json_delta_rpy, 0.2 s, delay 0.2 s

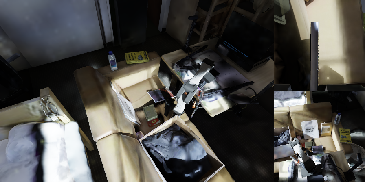R 255 -73 -262, 24 -95 -17, -18 -22 96, 8. Camera 853 442 877, -29 -51 -81, -87 49 0

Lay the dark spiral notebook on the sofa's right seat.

{"arm": {"position": {"x": -0.5, "y": -0.8, "z": 0.3}, "grip": 0.35}}
